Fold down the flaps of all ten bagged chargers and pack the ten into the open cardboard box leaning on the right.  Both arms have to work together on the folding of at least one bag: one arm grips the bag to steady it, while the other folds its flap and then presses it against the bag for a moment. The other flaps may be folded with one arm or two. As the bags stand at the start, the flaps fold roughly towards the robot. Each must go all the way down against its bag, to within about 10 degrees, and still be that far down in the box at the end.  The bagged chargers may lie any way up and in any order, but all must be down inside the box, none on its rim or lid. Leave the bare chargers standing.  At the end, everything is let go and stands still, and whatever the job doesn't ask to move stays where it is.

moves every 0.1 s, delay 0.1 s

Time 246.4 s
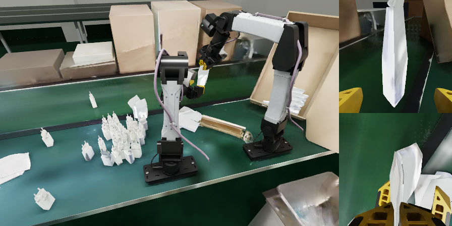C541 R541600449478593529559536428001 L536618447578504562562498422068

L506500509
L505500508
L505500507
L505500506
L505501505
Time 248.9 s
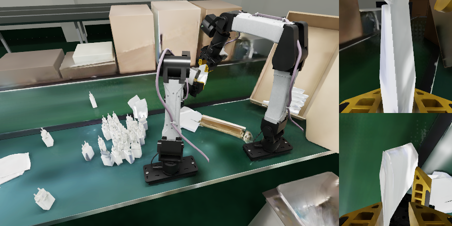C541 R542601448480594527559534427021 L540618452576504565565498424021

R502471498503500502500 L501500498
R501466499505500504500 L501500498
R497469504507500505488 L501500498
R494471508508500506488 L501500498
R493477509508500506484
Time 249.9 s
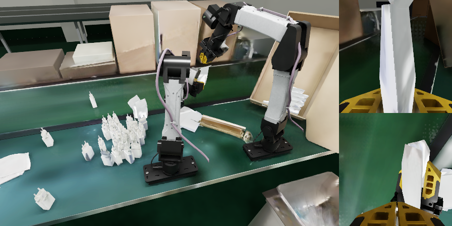C541 R541592450476591533558541429000 L540618452576504565565498424021

R498491502503500502500
R498491503503500502500
R498492503503500502500
R498492502503500502500
R499492501
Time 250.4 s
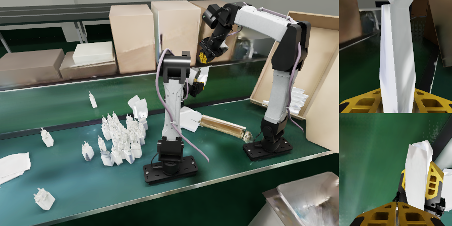C541 R541592450475591533558542430000 L540619452577504564564498423021

R500493501
R500493501
R500495500
R501496500
R501497499
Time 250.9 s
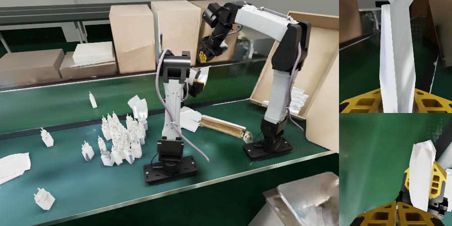C541 R540591451474590535557543430000 L540619452577504564564498423021

R501497499
R501498499
hold
hold
hold
hold
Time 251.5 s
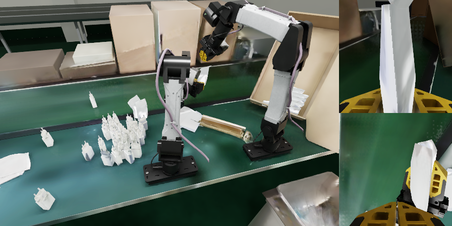C541 R540590450474590536557544431000 L540619452577504564564498423021

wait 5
R504509500499499500500
R507517501
R508522497498498499500
R507524495497498499500
R505520494497499499500
R505518494
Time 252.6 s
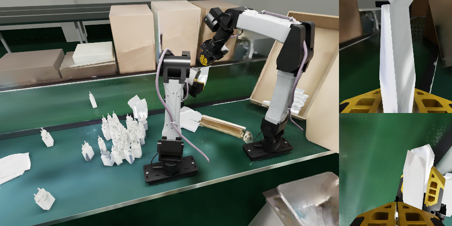C541 R542595450473589536558545432000 L540619452577504564564498423021

R504515494
R504514494
R504513495
R504513496
R502511498497499499514
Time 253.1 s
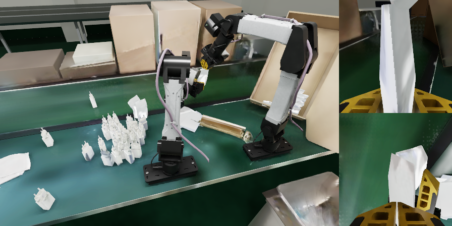C541 R543599449473590536558545432000 L540619452577504564564498423021

R501509500496500499508
R499507502495500498514
R497507504494500497508
R494507508493500496516
R493510510491500495511
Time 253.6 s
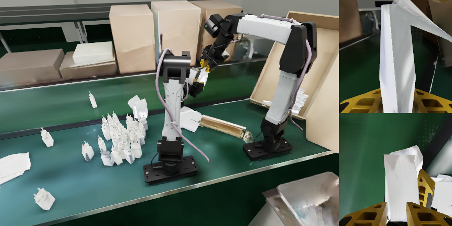C541 R543600448475591533559541431019 L540619452577504564564498423021

R494514508490500493506
R494515507491500493500
R495514506493500495500
R497514506494500495500
R498514504493500495500
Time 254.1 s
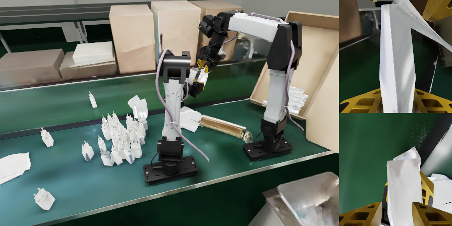C541 R542602450482595524562530428027 L540619452577504564564498423021

R498515504493500495500
R498514505495501496500
R498511504497501497500
R499509503497501498500
R499508504497501498500
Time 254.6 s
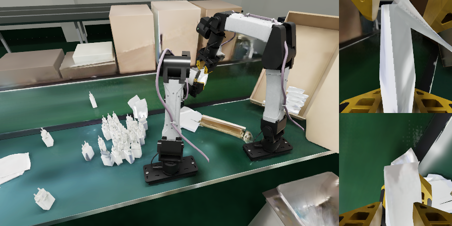C541 R542604450485597520563525426027 L540619452577504564564498423021

R499508504498501498472
R499509504498501498472
R498508505499501499482
R499508504499501499482
R499507503499500499482 L502500498
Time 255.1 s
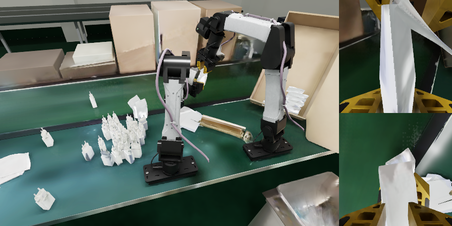C541 R542604450486597519563523426019 L540619452576504565566497425021

R500506502 L502499498
R500506502 L502499498
R500506501 L502498498
R500506501 L502499498
R500506501 L502499498
R500506501 L502499498
R500506501 L502499498
R500506501 L502499498
R500506501 L502499498
R499505501 L502499498
R500506501 L502499498
R500506501 L502499498
R500505501 L502499498
R500505501 L502499499
R500505501 L502499498
R500505501 L502499498
R500505501 L502499498
R500505501 L502499498
R500505501 L502499498
R500505501 L502499498
R500505501499501499514 L502499498
R500505501499501499505 L502499498
R500505501 L502499499
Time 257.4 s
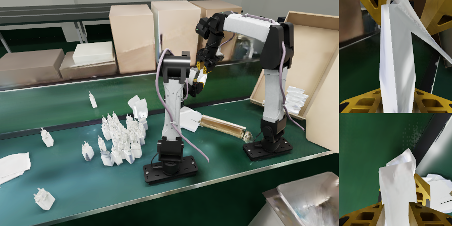C541 R541606451486597518564522426023 L540618452577503564564499423021

L498504503496498499490
L498504503496498499490
L499503503496498499490
R500498500 L499503503496498499490
R499499500500500500500 L499501502497498499490
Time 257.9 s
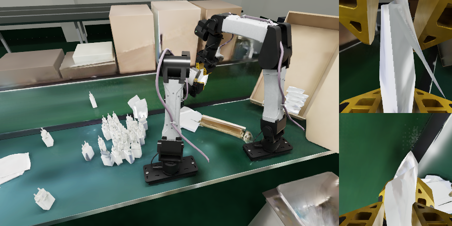C541 R541607451488598517563521426024 L541618451577503563563500423021

R499500500 L499499502
R499501501498500499495 L499499502
R499500501498500498495 L499498502
L499497502
R499498500 L500497501
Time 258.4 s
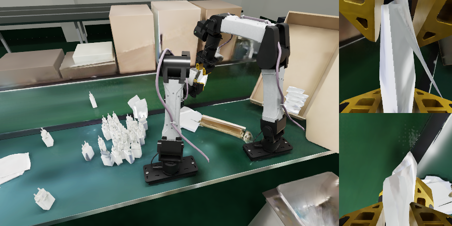C541 R541608451489598516563519425020 L540619452576505564564497424021

L500497500
L500497500
R501498500500500500480 L500497500
R500498500500500500480 L500497500
R499498501500500501487 L501497500
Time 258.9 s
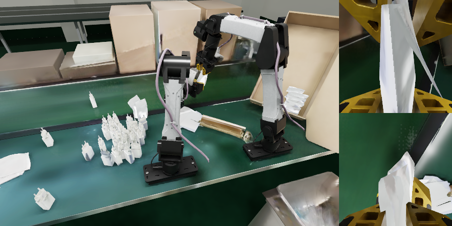C541 R542608451490598515564518425014 L540619452576505565565497424021

R499498501500500501487 L501498500
R499499501501500501487
R498499501
R499499501
R499499501
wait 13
L500499500500501499537
L500499500500501499537
L500501500500501500526
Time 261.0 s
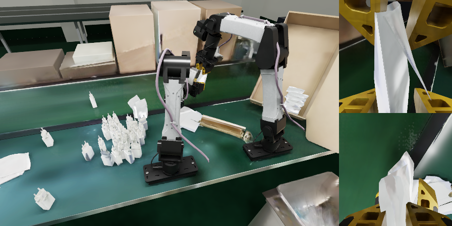C541 R541607452489598517563520425013 L541618451577503564564498423043

R504501494497500498490 L495507502498497501500
R503501494497500499490 L495507503498497501500
R503501496 L494506504498496501500
R501500497 L481504496498496501500
R500500497 L469500488499496501500
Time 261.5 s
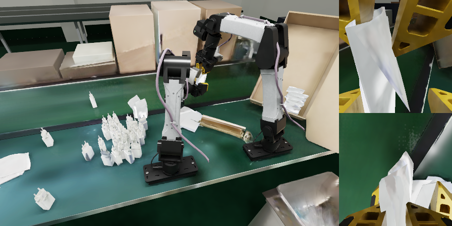C541 R541607452489598516563520425013 L542617451579503562562498421056

L472500487
R512496506 L478502487
R525493514 L484506488
R523493514 L486507490
R528491510502499500490 L487507491
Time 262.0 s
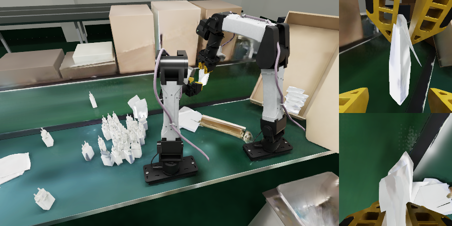C541 R546607454490598515561518423013 L534615448577502563563498423056

R531490503503499500490 L487506491498499502500
R538488499504500501490 L485506491497499503500
R533488496503500501490 L488505492499499503500
R532486492506504501490 L487504491499498504500
R533489488508508500490 L485506490497498505500
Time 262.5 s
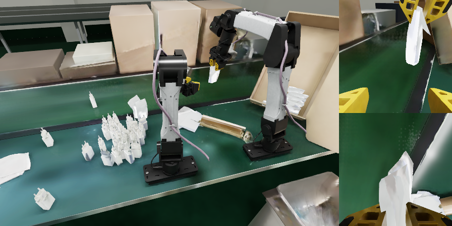C541 R558604456491598517558519421013 L530614447578504563563497423056

R528492487506508500490 L486505492498498504500
R534490487508513499490 L485503492499498506500
R538492485509516499490 L484506491497497507500
R533494486507515498490 L485503493500497507500
R535492484509516498490 L485500495501497509500
